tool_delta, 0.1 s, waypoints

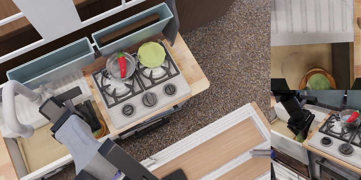R -144 793 71, 2 96 28, 90 -14 41, 41. Camera 746, 1 97 25, 100 -1 0

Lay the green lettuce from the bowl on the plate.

R540512418504514501459
